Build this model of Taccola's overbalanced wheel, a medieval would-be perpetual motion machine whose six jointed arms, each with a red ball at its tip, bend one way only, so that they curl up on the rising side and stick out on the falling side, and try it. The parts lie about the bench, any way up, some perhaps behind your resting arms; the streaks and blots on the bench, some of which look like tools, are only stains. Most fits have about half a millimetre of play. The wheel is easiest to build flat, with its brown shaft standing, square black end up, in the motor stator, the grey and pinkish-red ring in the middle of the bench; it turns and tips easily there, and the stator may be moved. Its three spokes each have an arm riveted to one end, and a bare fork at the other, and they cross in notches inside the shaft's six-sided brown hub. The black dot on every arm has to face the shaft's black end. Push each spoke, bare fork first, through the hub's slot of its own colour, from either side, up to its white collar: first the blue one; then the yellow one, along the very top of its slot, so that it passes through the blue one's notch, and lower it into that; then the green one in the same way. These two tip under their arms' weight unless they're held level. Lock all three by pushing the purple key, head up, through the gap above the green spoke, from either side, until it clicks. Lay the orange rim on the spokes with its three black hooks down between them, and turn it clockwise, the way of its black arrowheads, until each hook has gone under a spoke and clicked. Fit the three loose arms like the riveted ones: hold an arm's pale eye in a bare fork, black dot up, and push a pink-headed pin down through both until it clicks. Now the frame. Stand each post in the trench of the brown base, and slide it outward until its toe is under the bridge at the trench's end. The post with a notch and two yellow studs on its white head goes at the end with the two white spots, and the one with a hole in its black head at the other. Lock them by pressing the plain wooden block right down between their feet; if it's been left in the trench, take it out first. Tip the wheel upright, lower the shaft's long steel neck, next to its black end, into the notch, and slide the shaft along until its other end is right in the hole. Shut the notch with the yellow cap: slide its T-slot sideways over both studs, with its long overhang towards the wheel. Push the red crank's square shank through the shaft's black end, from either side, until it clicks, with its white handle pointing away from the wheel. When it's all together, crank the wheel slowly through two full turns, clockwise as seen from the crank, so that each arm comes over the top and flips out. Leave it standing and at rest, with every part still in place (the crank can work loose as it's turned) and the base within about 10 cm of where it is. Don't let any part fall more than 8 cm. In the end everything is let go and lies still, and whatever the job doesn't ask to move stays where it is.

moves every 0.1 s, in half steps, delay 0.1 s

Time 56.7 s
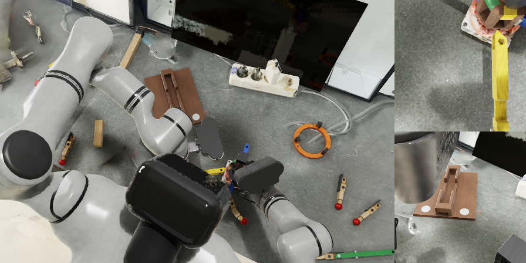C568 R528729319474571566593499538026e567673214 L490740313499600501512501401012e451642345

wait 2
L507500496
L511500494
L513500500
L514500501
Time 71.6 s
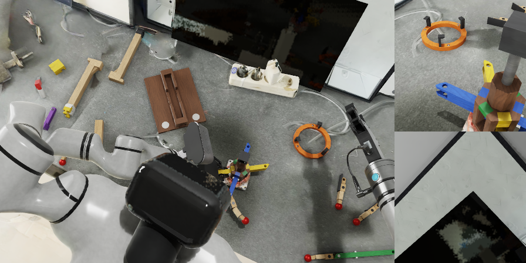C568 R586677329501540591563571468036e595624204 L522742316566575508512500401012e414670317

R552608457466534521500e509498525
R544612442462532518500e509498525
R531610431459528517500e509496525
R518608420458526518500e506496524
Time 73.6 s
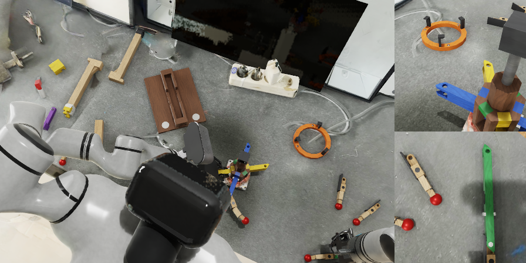C568 R585734262500600500505500400036e599621220 L522742316566575508512500401012e414670317

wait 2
R523520501500500500493
R547540502500498500493
R545542499
R536540499
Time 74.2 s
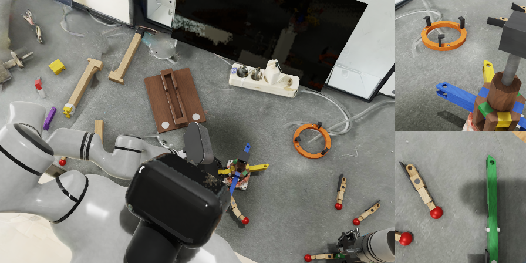C568 R590738262501600500507500400031e599623220 L522742316566575508512500401012e414670317

R535540502
R531536499
R521528500
R511526499
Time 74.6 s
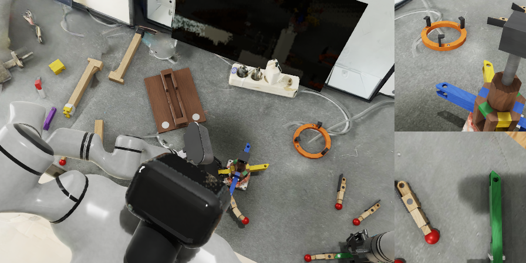C568 R599746263500600500507500400030e598629221 L522742316566575508512500401012e414670317

R504524498
R501522497
R502518499
R502516499
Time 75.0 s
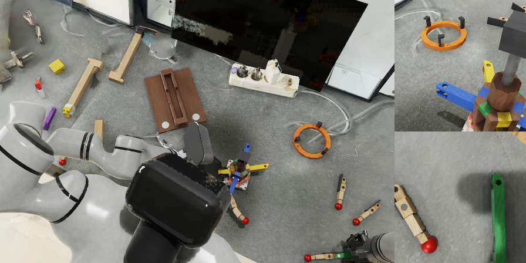C568 R600750263500600500506500400030e598632222 L522742316566575508512500401012e414670317

R502516499
R502512499
R501510497
R501512497
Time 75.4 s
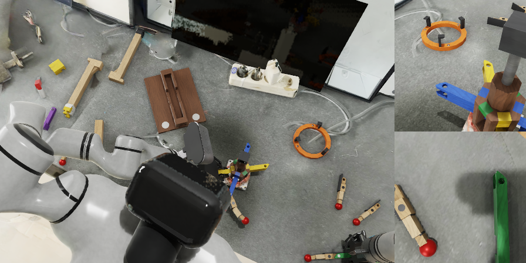C568 R600753263500600500506500400030e598634223 L522742316566575508512500401012e414670317

R501510497500500500470
R501504497500500500470
R502502499500500500483
R502500499500500500489
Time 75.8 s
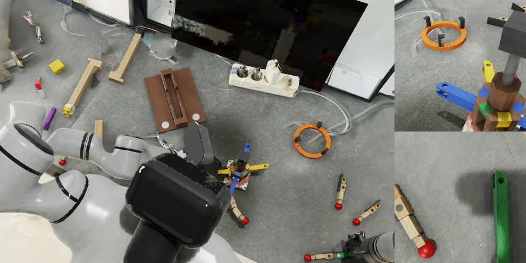C568 R600754263500600500506500400012e597635223 L522742316566575508512500401012e414670317

R502500499500500500489
R501500497500500500489
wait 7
R500478500500498500490
R500454500500496500490
R502458504502482499490
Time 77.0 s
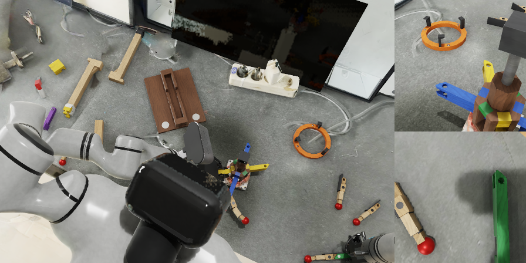C568 R600751262499600500507500400012e598633222 L522742316566575508512500401012e414670317

R500472504502468499490
R493478504500464500490
R489478506500464500490
R485480506500462500490
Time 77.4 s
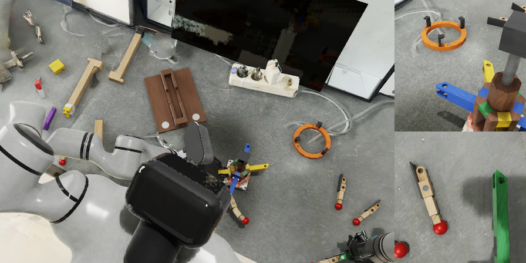C568 R599745263499600500530500405012e599628221 L522742316566575508512500401012e414670317

R481482508500462500490
R478482510499462498490
R478484510499462498490
R474484511500462500490
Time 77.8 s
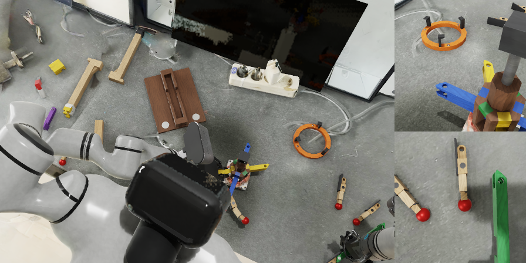C568 R594742264499600500555500417012e599626223 L522742316566575508512500401012e414670317

R473484512500464500490
R469486514502462499490
R468488513502462499490
R466488513500462500490
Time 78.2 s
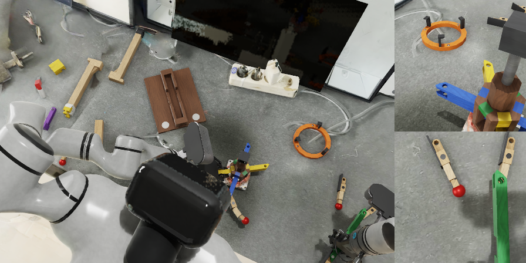C568 R588739266499600500576501435012e599624225 L522742316566575508512500401012e414670317

R466488516499462498490
R462490518500462500490
R459492517500460500490
R461492516502460499490
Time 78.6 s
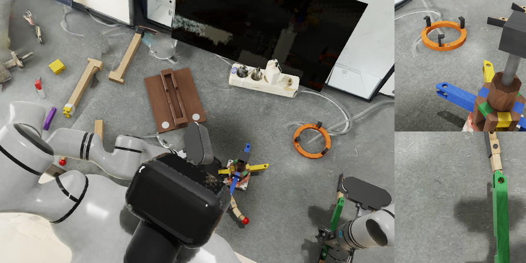C568 R580737269500600499591500458012e599624229 L522742316566575508512500401012e414670317

R460494519502460499490
R462494518500462500490
R458494520500462500490
R460496519500462500490
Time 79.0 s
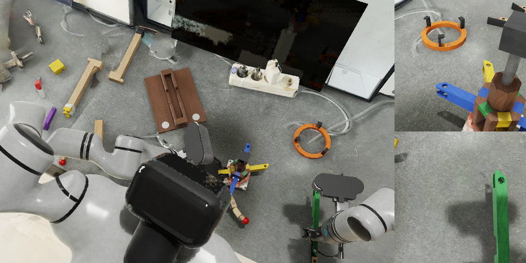C568 R573736272500600500599500486012e599624235 L522742316566575508512500401012e414670317

R460498519500460500490
R463498520500460500490
R464500522500460500490
R467500520500462500490
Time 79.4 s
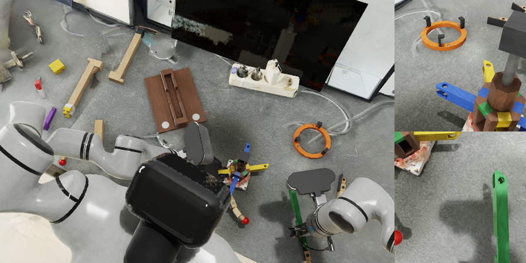C568 R565735275500600499599500514012e597626242 L522742316566575508512500401012e414670317

R469502519500462500490e489518526
R474502519500462500490e490520524
R475504520500464500490
R479506520502464499490
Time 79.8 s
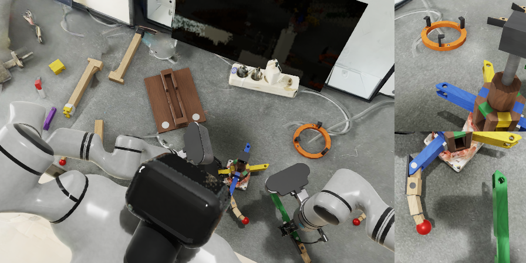C568 R559736279500600499591501542012e595629248 L522742316566575508512500401012e414670317

R481506519502462499490
R485506519500478500490
R488506520501494502490
R488506516e494520506
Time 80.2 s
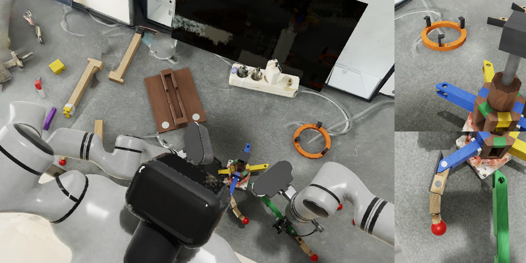C568 R556737282500600499581500559012e593630253 L522742316566575508512500401012e414670317

R489504513e492520506
R491506509500498500490
R492506511
R493504513
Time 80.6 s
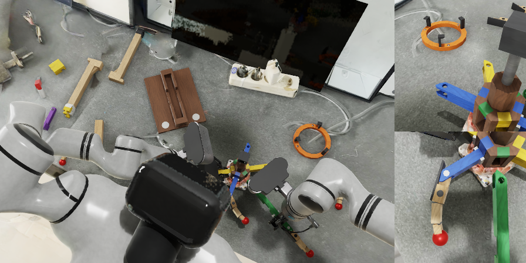C568 R554738284499600500580501560012e592632254 L522742316566575508512500401012e414670317

R498502508
R500500504
hold
hold
